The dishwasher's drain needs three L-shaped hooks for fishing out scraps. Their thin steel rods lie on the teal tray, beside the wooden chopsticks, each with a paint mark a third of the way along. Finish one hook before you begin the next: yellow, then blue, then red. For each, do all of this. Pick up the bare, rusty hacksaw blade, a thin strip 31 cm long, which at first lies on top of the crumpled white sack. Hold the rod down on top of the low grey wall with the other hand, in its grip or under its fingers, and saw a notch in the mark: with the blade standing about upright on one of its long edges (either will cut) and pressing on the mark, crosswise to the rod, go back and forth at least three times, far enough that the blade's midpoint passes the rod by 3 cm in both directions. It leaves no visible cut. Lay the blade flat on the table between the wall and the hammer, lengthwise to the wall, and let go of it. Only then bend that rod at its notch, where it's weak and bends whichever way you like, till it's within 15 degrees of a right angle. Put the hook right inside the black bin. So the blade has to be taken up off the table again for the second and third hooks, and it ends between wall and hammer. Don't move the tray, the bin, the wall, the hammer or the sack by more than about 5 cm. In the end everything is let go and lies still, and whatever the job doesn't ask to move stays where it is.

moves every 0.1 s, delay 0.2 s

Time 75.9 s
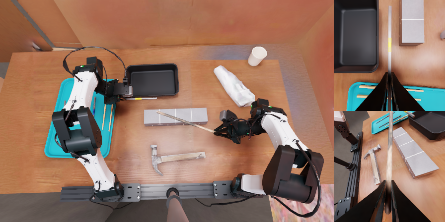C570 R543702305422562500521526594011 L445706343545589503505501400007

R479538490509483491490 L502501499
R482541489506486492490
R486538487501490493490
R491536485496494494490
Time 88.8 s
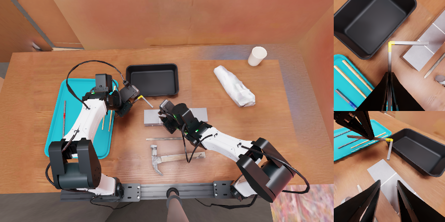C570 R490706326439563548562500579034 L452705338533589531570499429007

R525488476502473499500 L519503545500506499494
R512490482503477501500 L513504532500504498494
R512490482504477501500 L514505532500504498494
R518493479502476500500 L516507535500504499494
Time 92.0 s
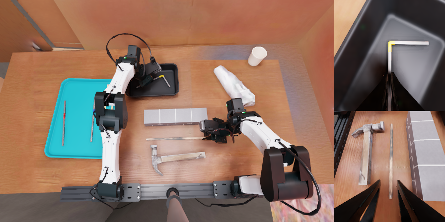C570 R533715305436576494496504600034 L472727381540589520550497413007

R499499501
R500499502
R500499501
hold
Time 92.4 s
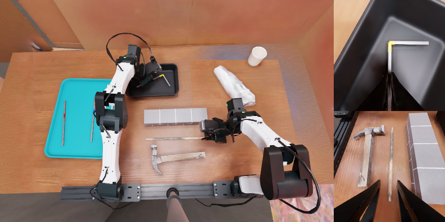C570 R533714305433574494495503600034 L473726381541589521550498413007

hold
L500499501501500499529
L500498501501500499529
L499486503503500500519
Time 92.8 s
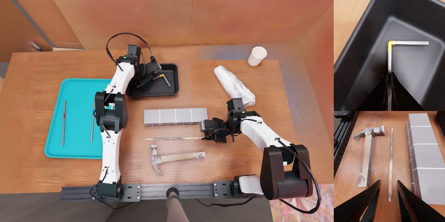C570 R533714305433574494495503600034 L473726381541589521550498413012

L499476505504499500500
L495462504506496500500
L491449501507493500500
L488446498507492500500
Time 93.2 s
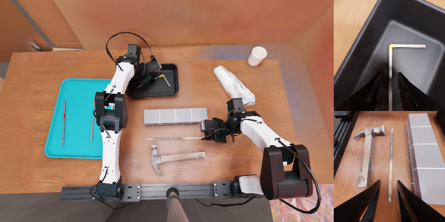C570 R533714305433574494495503600034 L473725383542588523550499413035

L479453489504489501500
L470467479501486501500
L463478473498484502500
L456484470497482502500
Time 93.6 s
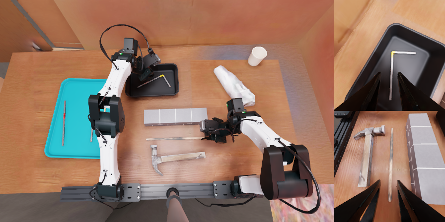C570 R533714305433574494495503600034 L473710382542585532555504416035

L454487470498482502500
L454490467498482502500
L465493475498486503500
L465497474498486503500
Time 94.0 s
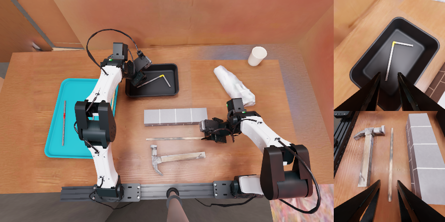C570 R533714305433574494495503600034 L463705374538585536567502425035

L463499472498485503500
L457501465497483502500
L464498474499486502500
L465499474499487503500
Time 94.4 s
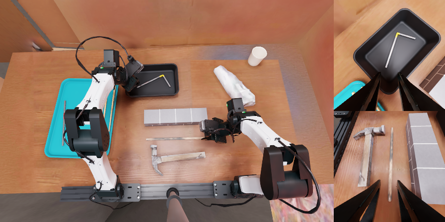C570 R533714305433574494495503600034 L454705367534585540575501434035

L465502470498486503500
L459505464497484502500
L466503472498487502500
L466504472498487503500
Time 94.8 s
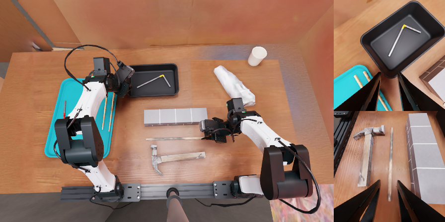C570 R533714305433574494495503600034 L446704359529585543583500444035

L465507469498486503500
L460509463497484502500
L467506471498487502500
L469507471498487502500
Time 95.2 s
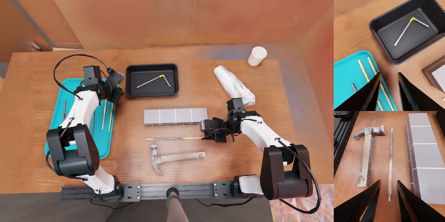C570 R533714305433574494495503600034 L437705352524586546589499455035

L468509468498486502500
L462512461497484502500
L470509470497487503500
L471511470497487503500
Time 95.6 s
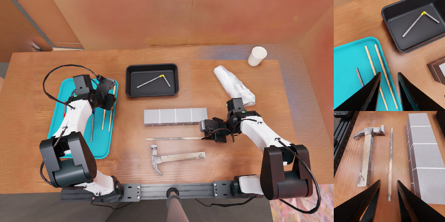C570 R533714305433574494495503600034 L428707345519586548594498466035

L469513468497487502500
L462516461496484502500
L471512469497487502500
R500503500 L474514469497488502500
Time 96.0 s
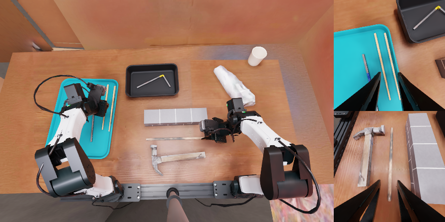C570 R533714305433574494495503600034 L419710338513586549598498479035

R501507500 L473517467497487502500
R501509500 L468522462496485501500
R501509498 L477517469496488501500
R502520496 L483519474496490502500
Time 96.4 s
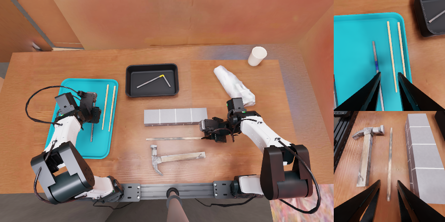C570 R533714306433574496495501600034 L410713331507586550600498491035

R503527496 L486521477497491502500
R504532491496501500500 L486524475496491501500
R504527487495500499500 L489523476495492500500
R503524486495500499500 L494523479494494500500
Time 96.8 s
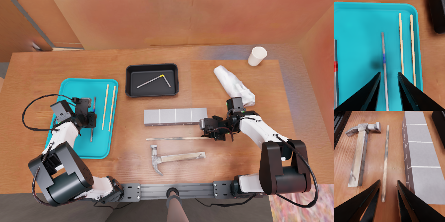C570 R533718309433574498495498600034 L405717327502586552600498499035

R502522488495500500500 L497524481494496500500
R502522487495500500500 L498524482494496500500
R502521487495500500500 L499523482494496500500
R502519487496499500500 L499522482494496500500
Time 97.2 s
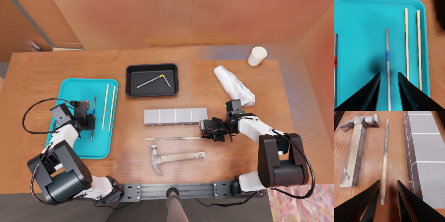C570 R533723309433574498496499600034 L403720326500585552600498503035

R502517487495499500500 L499520482494497500500
R501516486496499500500 L499520482494497500500
R501516487496499500500 L499521483494497500500
R501514487496499500500 L499519483494497500500
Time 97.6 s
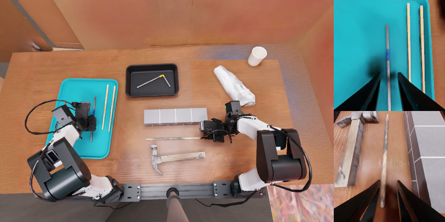C570 R534726309433574498496500600034 L403723326500585552600498503035

R501513486496499500500 L499517482494497500500
R501510487497499500500 L499514483495497501500
R501510486496499500500 L499513483495497501500
R501510487496499500500 L499513482494497501500
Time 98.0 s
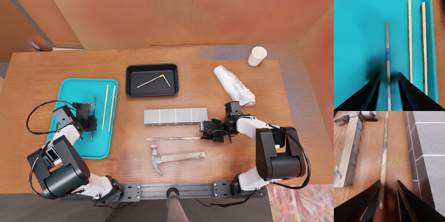C570 R534727309433574498496500600034 L403724326500586552600498503035

R501510487496499500500 L499513482494497500500
R501507490 L498509486496497501500
R500504494 L499506491497498501500
R500503495 L500503496
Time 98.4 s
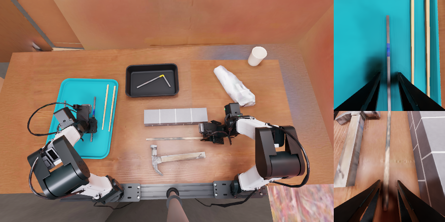C570 R534729307433574496496502600034 L403727323499587549600498505035

R500503495
R501503496
R501503497
R501503497
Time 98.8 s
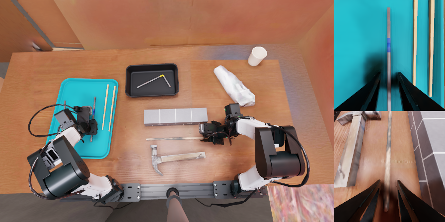C570 R534729306432574496496501600034 L403728322499588548600498506035

R501503497
R501503497
R501503498
R501503498
R501502498
R501502499
R501502499
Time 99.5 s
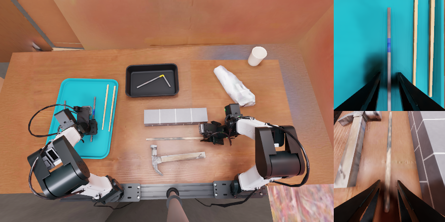C570 R534729306432573496495502600034 L403728322499588548600498506035

R501502499
R502502499
R502502499
R501502499
R501502499
R501502499500500499465 L500499500500500500465
R501502499500500499465 L500499500500500500465
R502502499500500498488 L502499500501501499489
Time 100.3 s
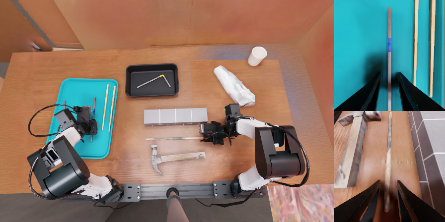C570 R533729306432573496495502600023 L402728321498588547600499507024

R502502499500500498490 L502499500501501499495
R502502499500500498490 L502499501501501499495
R502502499500501498490 L503499501501501499495
R502488500507501499490 L497485508505501502495
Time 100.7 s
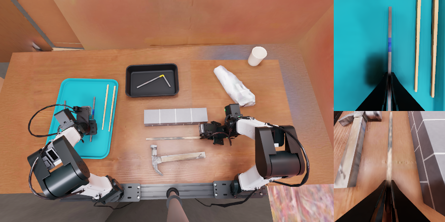C570 R533729306432573496495502600011 L402728321497588547600500507007

R502474500513501499490 L492470516509501504495
R502475503513500499490 L492471516509501504495
R500478512512500500490 L493478514507501503494
R497484511507500502490 L494485512505501502494
R496485509506500503490 L494487512505501502494
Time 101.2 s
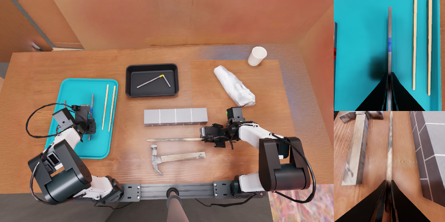C570 R535727304435576501496495600011 L401724322495586550600502507007

R496485510506500503490 L494487512505501502494
R496485510506499503490 L494487512505501502494
R496478508505500505490 L498482511504503502494
R496472507503500506490 L502478509503505502494
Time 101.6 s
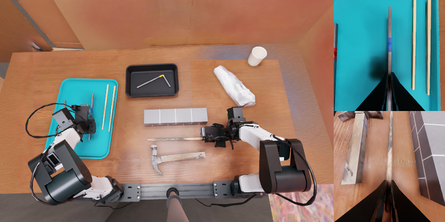C570 R535726304435576502496494600011 L401724323495586551600502507007

R497460509500504508490 L518472506501510501494
R499450512497508509490 L531469505501514501494
R500452514496511510490 L540472507501516502494
R500459514494513510490 L541477508502515502494
